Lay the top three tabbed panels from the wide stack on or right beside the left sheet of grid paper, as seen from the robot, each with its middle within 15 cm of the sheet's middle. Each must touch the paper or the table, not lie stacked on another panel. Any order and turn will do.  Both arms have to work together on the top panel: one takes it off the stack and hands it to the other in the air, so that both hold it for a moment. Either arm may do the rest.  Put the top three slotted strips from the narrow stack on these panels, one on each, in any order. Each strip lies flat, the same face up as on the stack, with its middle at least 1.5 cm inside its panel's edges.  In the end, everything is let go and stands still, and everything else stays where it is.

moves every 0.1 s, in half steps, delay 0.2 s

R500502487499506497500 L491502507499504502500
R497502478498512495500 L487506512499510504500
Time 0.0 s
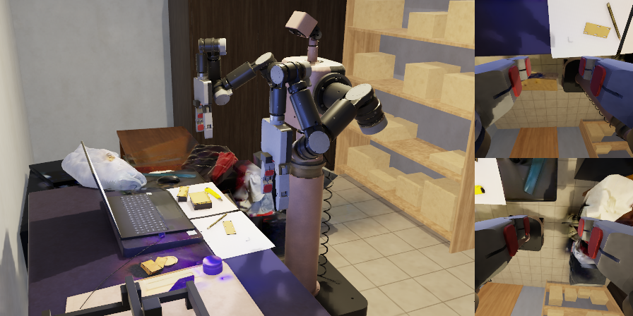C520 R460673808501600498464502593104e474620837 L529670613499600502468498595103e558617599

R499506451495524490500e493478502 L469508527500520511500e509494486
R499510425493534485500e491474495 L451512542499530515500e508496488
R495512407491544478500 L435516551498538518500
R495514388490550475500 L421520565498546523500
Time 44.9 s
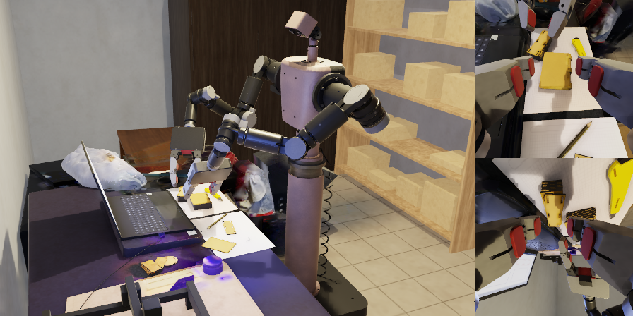C520 R443700716494571430599499490064e498653813 L461701694475571566594503533091e547630626

hold
hold
hold
hold
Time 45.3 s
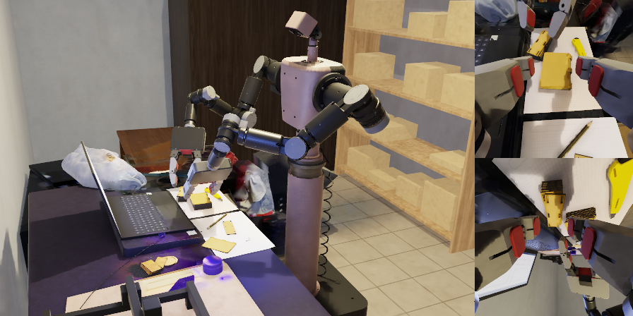C520 R443700716494571430599499490062e498653813 L461701694475571566594503533091e547630626

hold
hold
hold
hold
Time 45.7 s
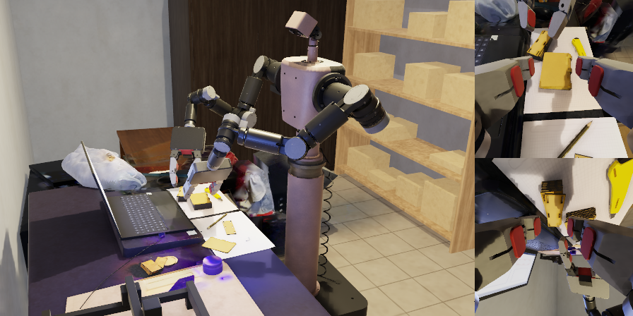C520 R443700716494571430599499490061e498653813 L461701694475571566594503533091e547630626

hold
hold
hold
hold
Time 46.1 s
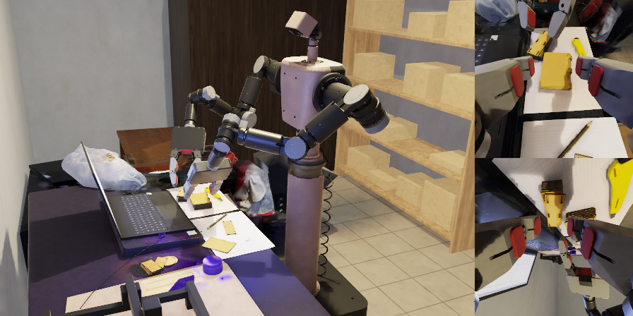C520 R443700716494571430599499490064e498653813 L461701694475571566594503533091e547630626

hold
hold
hold
hold
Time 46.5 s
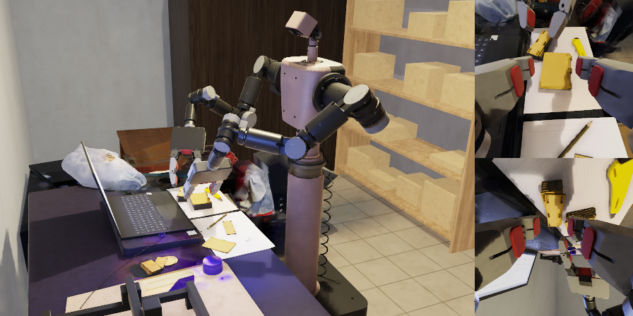C520 R443700716494571430599499490062e498653813 L461701694475571566594503533091e547630626

hold
hold
hold
hold
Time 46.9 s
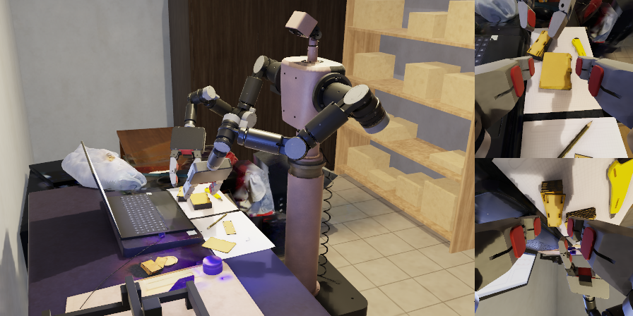C520 R443700716494571430599499490061e498653813 L461701694475571566594503533091e547630626

hold
hold
hold
hold
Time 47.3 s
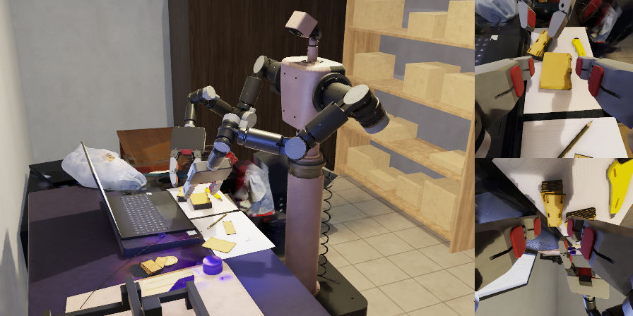C520 R443700716494571430599499490064e498653813 L461701694475571566594503533091e547630626

hold
hold
hold
hold
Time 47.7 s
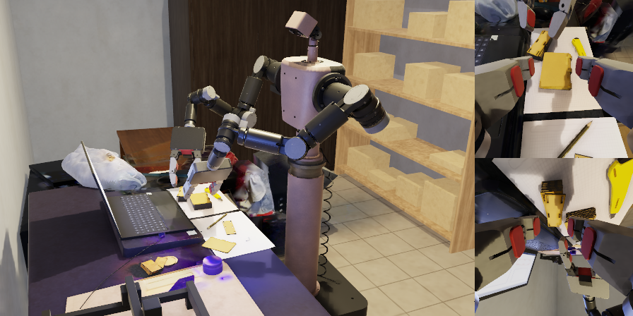C520 R443700716494571430599499490062e498653813 L461701694475571566594503533091e547630626

hold
hold
hold
hold
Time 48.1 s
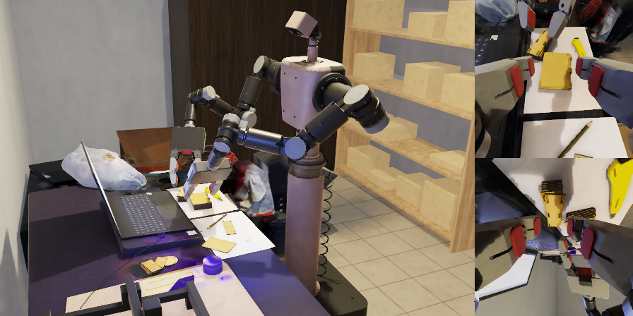C520 R443700716494571430599499490061e498653813 L461701694475571566594503533091e547630626

hold
hold
hold
hold
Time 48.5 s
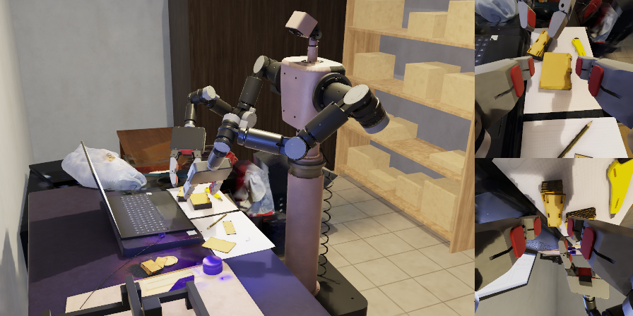C520 R443700716494571430599499490064e498653813 L461701694475571566594503533091e547630626

hold
hold
hold
hold
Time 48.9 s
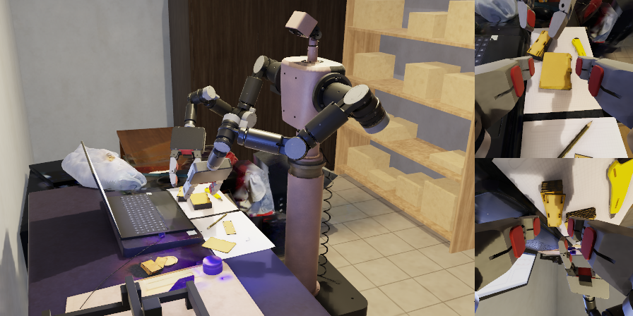C520 R443700716494571430599499490062e498653813 L461701694475571566594503533091e547630626

hold
hold
hold
hold
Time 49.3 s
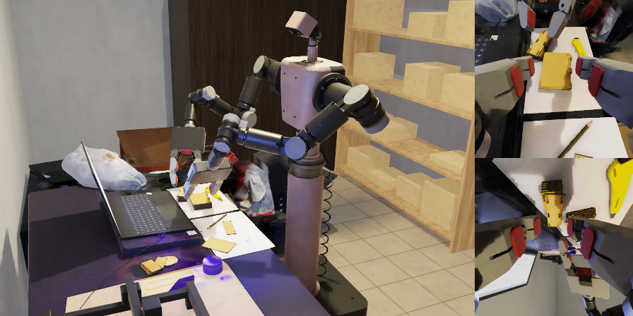C520 R443700716494571430599499490061e498653813 L461701694475571566594503533091e547630626

hold
hold
hold
hold
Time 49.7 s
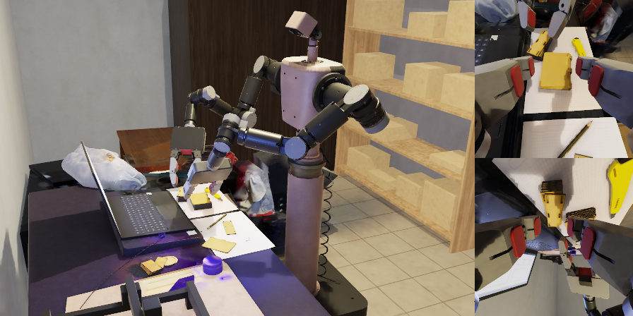C520 R443700716494571430599499490064e498653813 L461701694475571566594503533091e547630626

hold
hold
hold
hold
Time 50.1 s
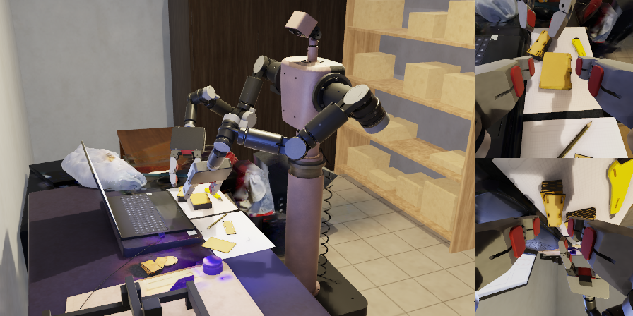C520 R443700716494571430599499490062e498653813 L461701694475571566594503533091e547630626

hold
hold
hold
hold
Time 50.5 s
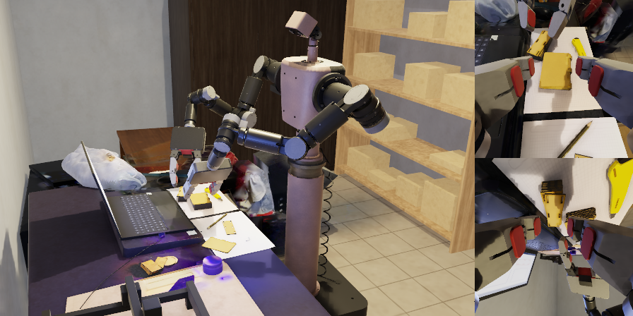C520 R443700716494571430599499490061e498653813 L461701694475571566594503533091e547630626

hold
hold
hold
hold
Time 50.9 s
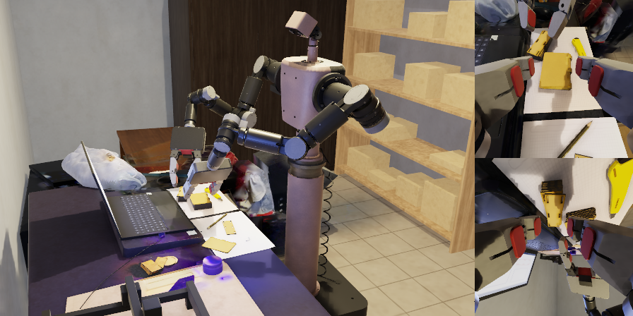C520 R443700716494571430599499490064e498653813 L461701694475571566594503533091e547630626

hold
hold
hold
hold
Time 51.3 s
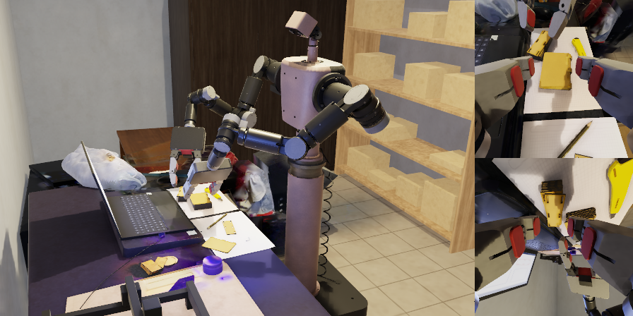C520 R443700716494571430599499490061e498653813 L461701694475571566594503533091e547630626

hold
hold
hold
hold
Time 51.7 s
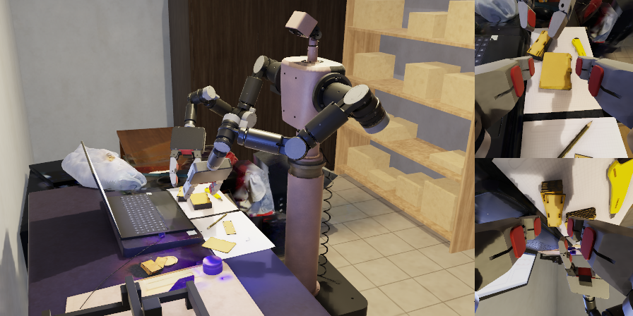C520 R443700716494571430599499490062e498653813 L461701694475571566594503533091e547630626

hold
hold
hold
hold
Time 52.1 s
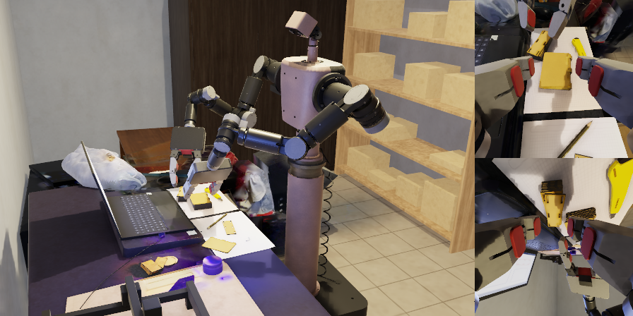C520 R443700716494571430599499490064e498653813 L461701694475571566594503533091e547630626

hold
hold
hold
hold
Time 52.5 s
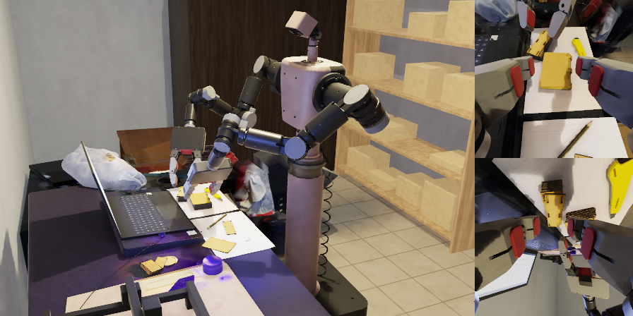C520 R443700716494571430599499490061e498653813 L461701694475571566594503533091e547630626

hold
hold
hold
hold
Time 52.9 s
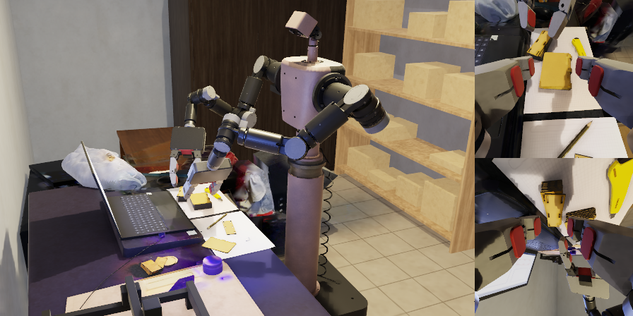C520 R443700716494571430599499490062e498653813 L461701694475571566594503533091e547630626

hold
hold
hold
hold
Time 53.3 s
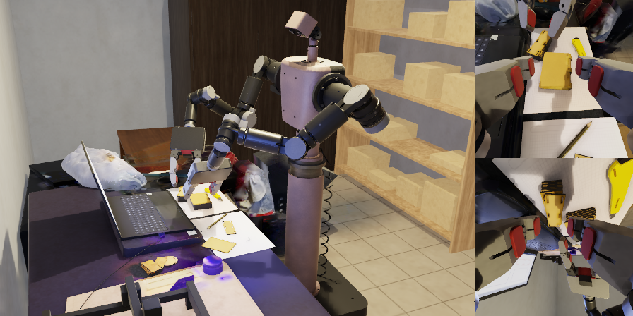C520 R443700716494571430599499490064e498653813 L461701694475571566594503533091e547630626

hold
hold
hold
hold
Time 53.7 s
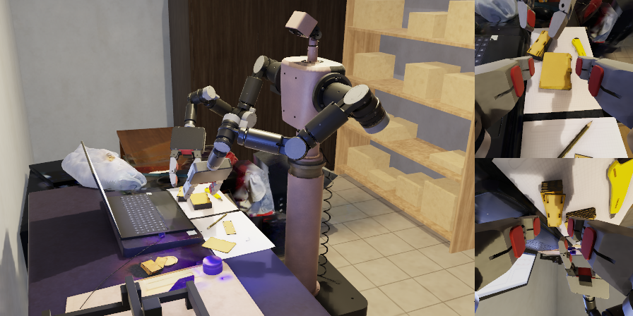C520 R443700716494571430599499490061e498653813 L461701694475571566594503533091e547630626

hold
hold
hold
hold
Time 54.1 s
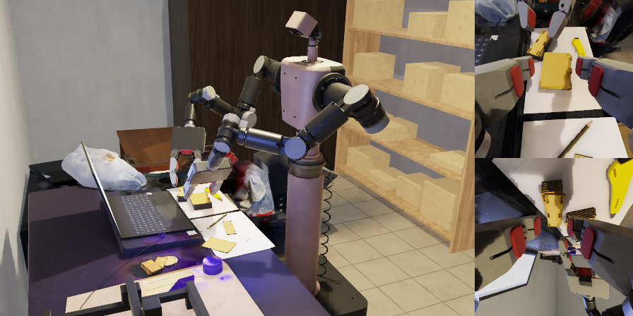C520 R443700716494571430599499490063e498653813 L461701694475571566594503533091e547630626

hold
hold
hold
hold
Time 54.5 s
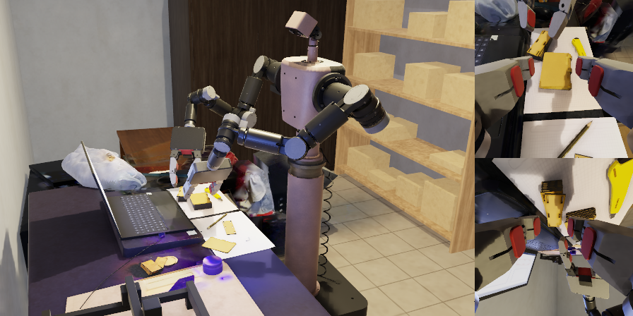C520 R443700716494571430599499490063e498653813 L461701694475571566594503533091e547630626

hold
hold
hold
hold
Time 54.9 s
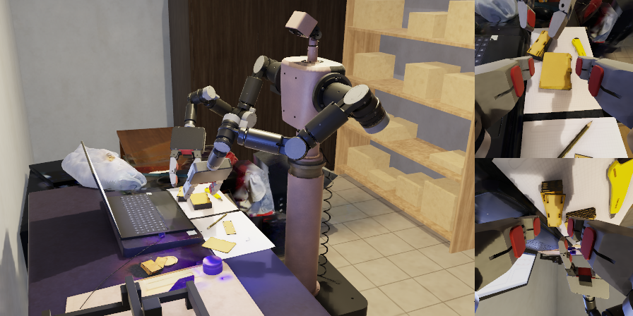C520 R443700716494571430599499490061e498653813 L461701694475571566594503533091e547630626

hold
hold
L499504496
L500506494
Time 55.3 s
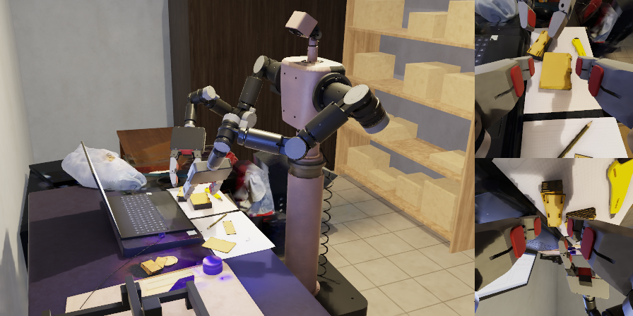C520 R443700716494571430599499490063e498653813 L461701694475571566594503533091e547630626

L502512494500502500500
L502516494
L501514496
L500510500
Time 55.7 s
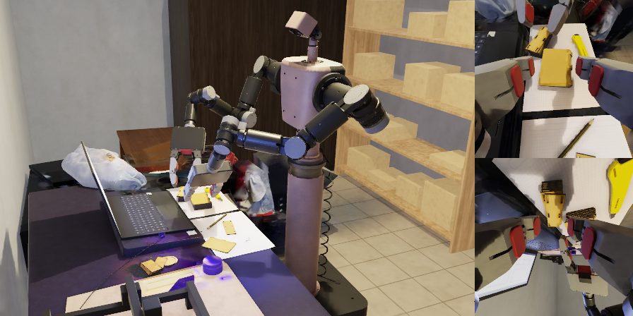C520 R443700716494571430599499490063e498653813 L461704693475571566595503532091e546630626

L500506500
hold
hold
hold
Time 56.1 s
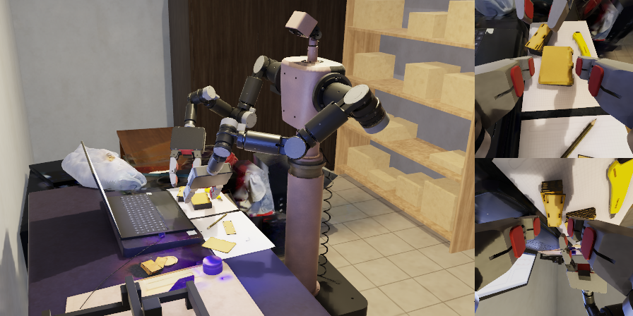C520 R443700716494571430599499490061e498653813 L461705693475571566595503532091e546629626

hold
hold
hold
hold
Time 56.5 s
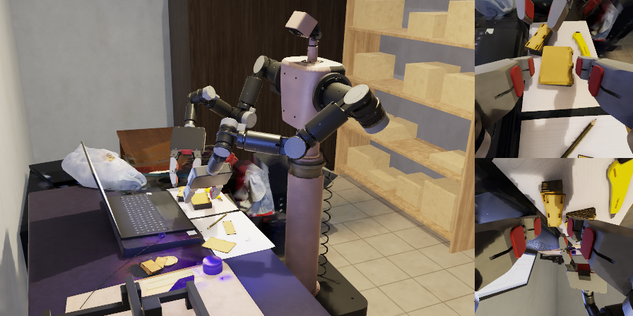C520 R443700716494571430599499490064e498653813 L461705693475571566595503532091e546629626

hold
hold
hold
hold
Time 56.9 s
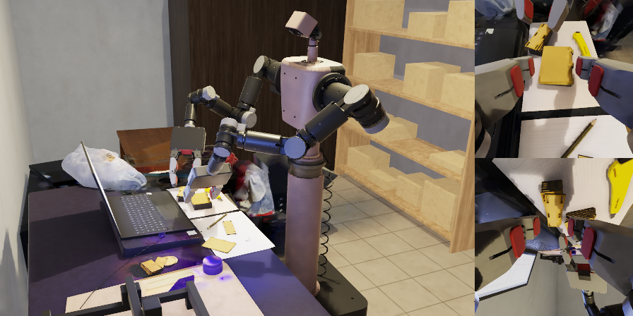C520 R443700716494571430599499490063e498653813 L461705693475571566595503532091e546629626

hold
hold
hold
hold
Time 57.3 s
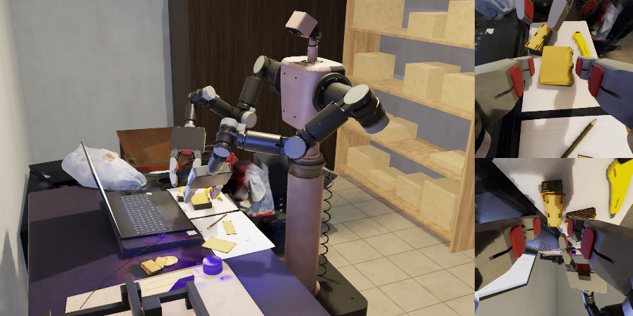C520 R443700716494571430599499490061e498653813 L461705693475571566595503532091e546629626

hold
hold
hold
hold
